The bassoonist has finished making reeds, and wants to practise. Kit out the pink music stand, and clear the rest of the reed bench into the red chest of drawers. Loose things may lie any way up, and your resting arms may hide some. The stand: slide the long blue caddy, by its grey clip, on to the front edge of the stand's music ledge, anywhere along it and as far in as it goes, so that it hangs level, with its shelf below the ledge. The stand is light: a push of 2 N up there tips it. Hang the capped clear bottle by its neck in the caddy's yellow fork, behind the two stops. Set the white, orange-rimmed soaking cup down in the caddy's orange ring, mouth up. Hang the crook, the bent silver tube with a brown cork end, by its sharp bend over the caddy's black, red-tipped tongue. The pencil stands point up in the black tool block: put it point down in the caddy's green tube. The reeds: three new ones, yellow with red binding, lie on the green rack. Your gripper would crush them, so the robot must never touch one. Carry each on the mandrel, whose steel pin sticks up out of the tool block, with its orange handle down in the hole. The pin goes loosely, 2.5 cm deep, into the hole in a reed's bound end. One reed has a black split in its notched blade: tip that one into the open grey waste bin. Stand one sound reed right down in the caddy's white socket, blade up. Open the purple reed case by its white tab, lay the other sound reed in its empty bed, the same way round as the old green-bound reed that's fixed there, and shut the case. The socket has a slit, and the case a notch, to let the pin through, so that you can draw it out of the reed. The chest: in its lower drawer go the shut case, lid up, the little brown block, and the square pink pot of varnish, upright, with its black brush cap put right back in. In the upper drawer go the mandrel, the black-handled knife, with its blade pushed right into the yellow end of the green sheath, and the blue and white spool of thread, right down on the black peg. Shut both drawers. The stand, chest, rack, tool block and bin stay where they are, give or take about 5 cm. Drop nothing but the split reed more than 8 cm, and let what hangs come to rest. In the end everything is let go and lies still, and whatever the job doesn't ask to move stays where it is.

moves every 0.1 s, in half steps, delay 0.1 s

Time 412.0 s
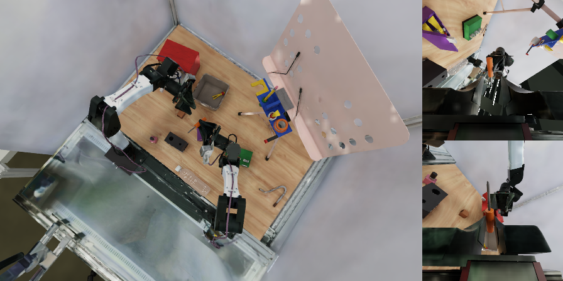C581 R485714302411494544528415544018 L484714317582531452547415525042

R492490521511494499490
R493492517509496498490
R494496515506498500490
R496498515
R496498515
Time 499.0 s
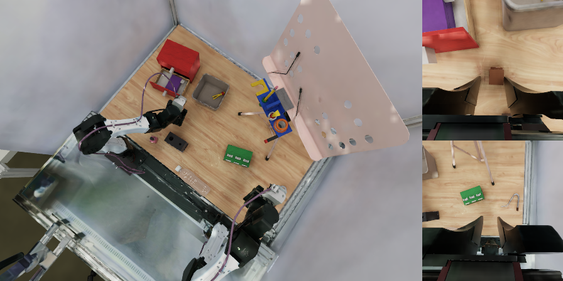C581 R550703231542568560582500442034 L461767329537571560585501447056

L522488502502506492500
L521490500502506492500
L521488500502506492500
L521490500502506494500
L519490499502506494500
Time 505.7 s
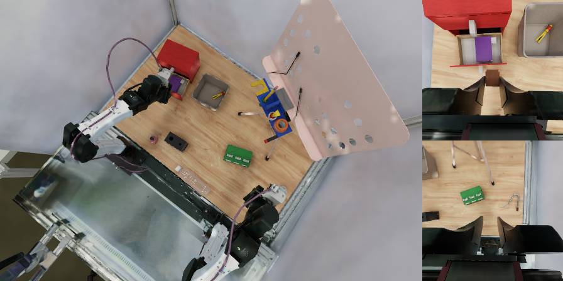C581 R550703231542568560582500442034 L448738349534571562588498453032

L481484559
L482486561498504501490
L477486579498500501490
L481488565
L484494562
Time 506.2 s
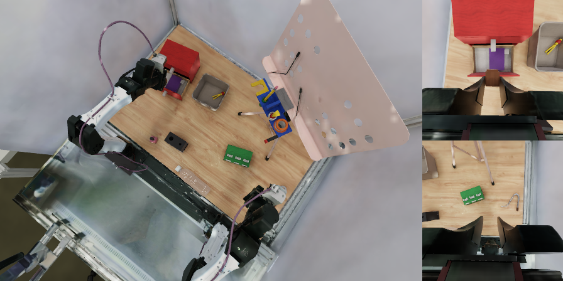C581 R550703231542568560582500442034 L442735364531572562590499457032

L487498565498502499490
L485498579
L486500569498500499490
L494510555
L503516540500502500490
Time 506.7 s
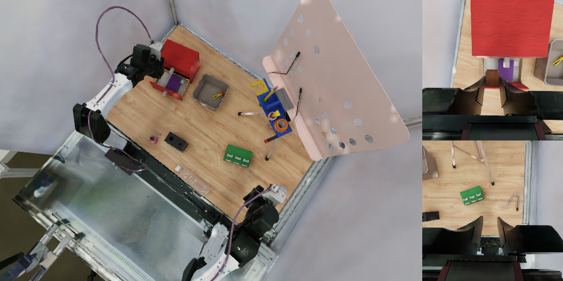C581 R550703231542568560582500442034 L439736378529573562591499459032

L505520539
L504518537
L501512532
L503506526508502494490
L504504522508502494490
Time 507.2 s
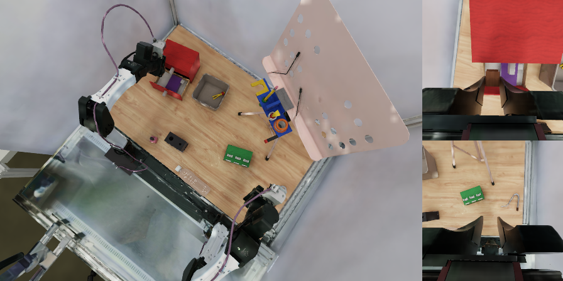C581 R550703231542568560582500442034 L439741381527575560591500459032

L505510518506502495490
L503520511
L500528508
L498528506
L497526503
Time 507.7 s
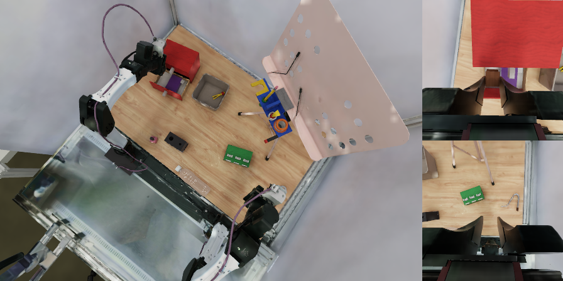C581 R550703231542568560582500442034 L440741383529573562591500459032

L497524503
L497520503
L498518501
L496520501
L496520501
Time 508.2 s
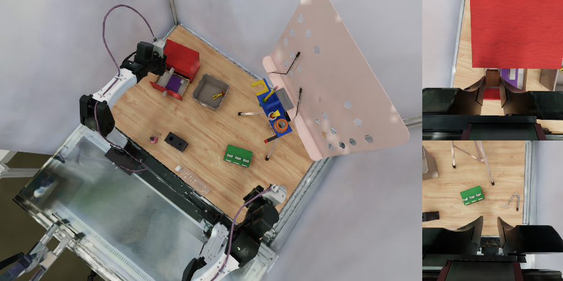C581 R550703231542568560582500442034 L440742384529573562591500459032

L496520501
L496520501
L496520501
L496516499
L500510500
hold
L503498503
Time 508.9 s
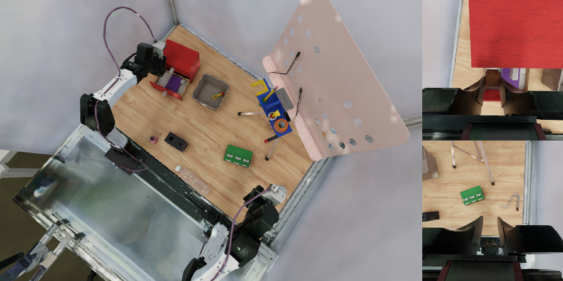C581 R550703231542568560582500442034 L439744384529574561591499458032

hold
hold
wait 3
L500516500
L500532500
L499550498
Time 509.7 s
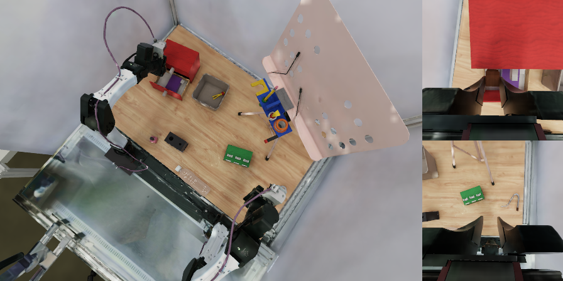C581 R550703231542568560582500442034 L440745384529573562591499458032

L498556499
L499552502
L502540507
L502526509505498497490
L502520509507498498490
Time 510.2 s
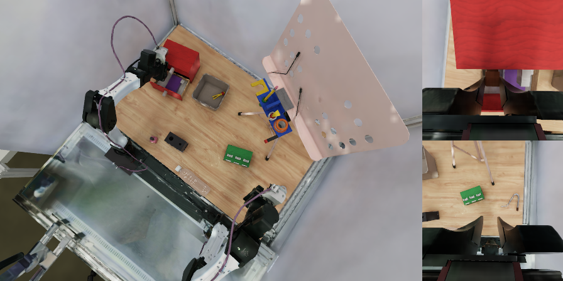C581 R550703231542568560582500442034 L439757383529575560591499458032

L502516509505498497490
L500516506
L500518506
L499512504
L499514502
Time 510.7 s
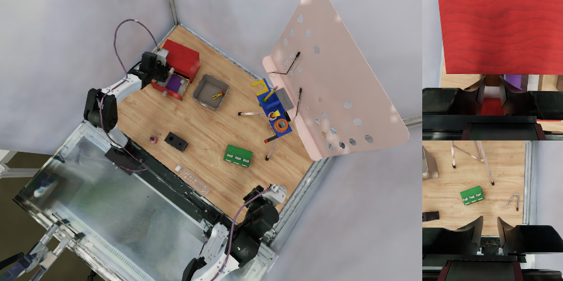C581 R550703231542568560582500442034 L440760383529573561591499458032

L499514502
L498514501
L498510501
L498506501
hold
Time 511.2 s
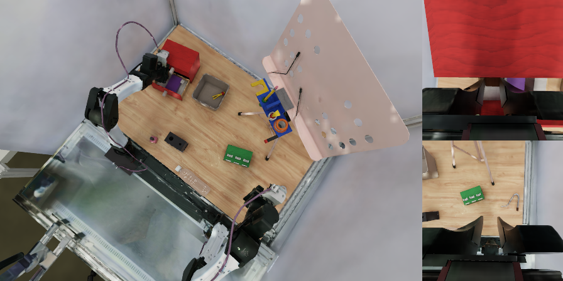C581 R550703231542568560582500442034 L440762383529573562591499458032

hold
hold
hold
hold
hold
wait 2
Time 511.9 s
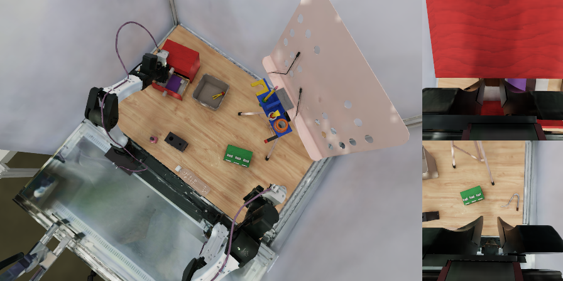C581 R550703231542568560582500442034 L439762384529573562591499458032

hold
L500500500500500500514
L500500500500500500509
L500500500500500500509
hold
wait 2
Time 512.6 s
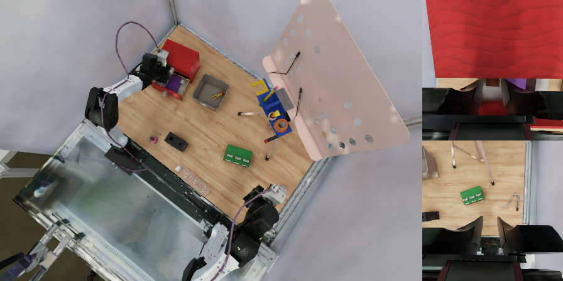C581 R550703231542568560582500442034 L439762384529573562591499458041

L495486488
L490474478
L482448461500500500515
L477416450502500499515
L481388444504508499511
L483384445505516506500
L483412428499528510500
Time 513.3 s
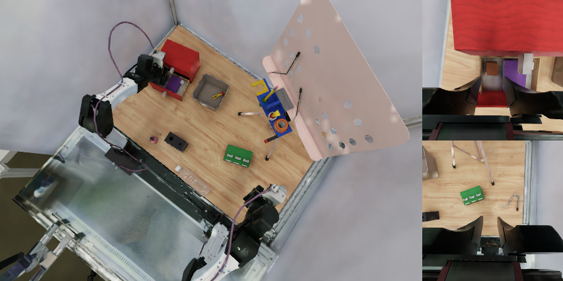C581 R550703231542568560582500442034 L437754377531572562591498458055

L484436414492538514500
L488450421492538512500
L488456413494542513500
L486464404494546513500
L489474416495540511500
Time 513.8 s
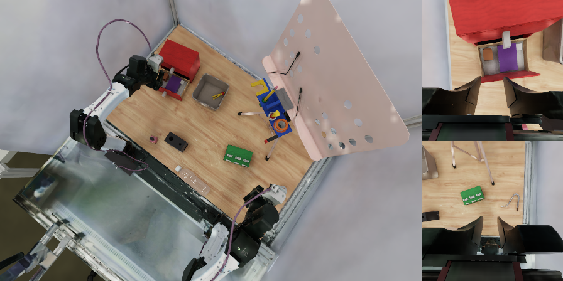C581 R550703231542568560582500442034 L434744366537575555582502443055

L488482407492544512500
L487488400492548512500
L490494412490542512500
L489494403492546512500
L492494400492550512500
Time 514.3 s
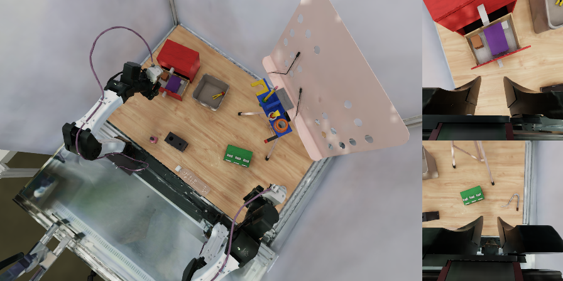C581 R550703231542568560582500442034 L432741352542579545568505426055

L493498408493544510500
L491498402491546510500
L495500396491550510500
L497502405491544508500
L495504396491548510500
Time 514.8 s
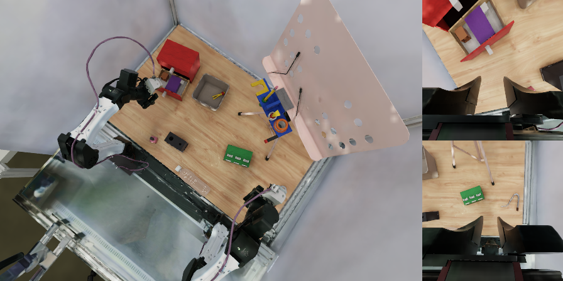C581 R550703231542568560582500442034 L429741339546582534550507414055

L494506394491550510500
L494506407489544509500
L492508398489548509500
L490510393488550511500
L491510404489544509500
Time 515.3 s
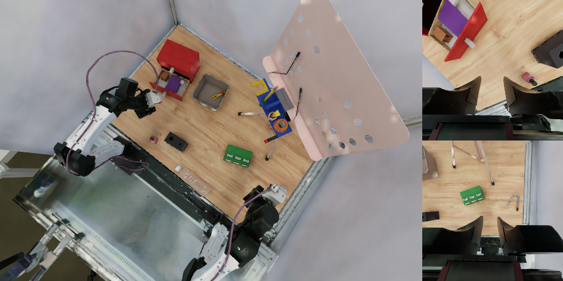C581 R550703231542568560582500442034 L427742324547586520526508404055

L489512397487546509500
L485514396486548511500
L486514404487542509500
L484516397486544511500
L481518394486546511500
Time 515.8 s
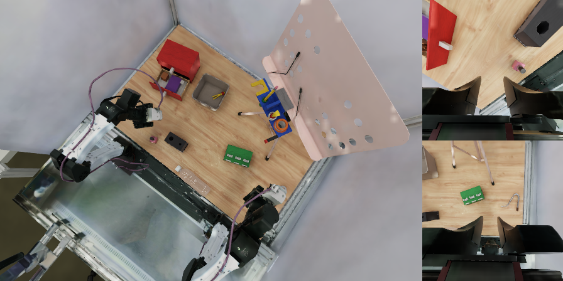C581 R550703231542568560582500442034 L425744311546589507503507400055

L483518403486542511500
L479524408488538511500
L479524421488532511500
L479528423488532511500
L480520440491524510500
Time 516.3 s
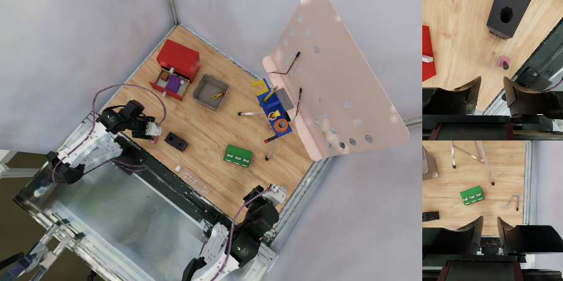C581 R550703231542568560582500442034 L425748298543590496483503402055

L485522458493516508500
L488522469494510507500
L492524477494506507500
L497520482496504505500
L500518485
